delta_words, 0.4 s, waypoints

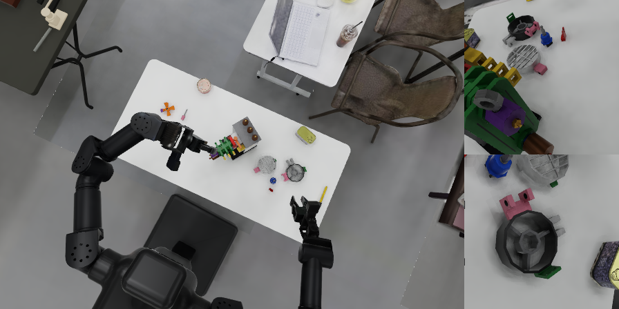R 319 1282 -95, -5 75 66, 99 10 -4, 41. L -92 1096 135, 62 78 -11, -66 59 47, 66. Camera 1383, 0 100 10, 100 0 0

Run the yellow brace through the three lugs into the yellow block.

R right 55 down 19 near 26 tipnear 6 cw 10 tipright 2 close 1 L right 1 up 3 away 2 tipnear 1 ccw 1 open 1
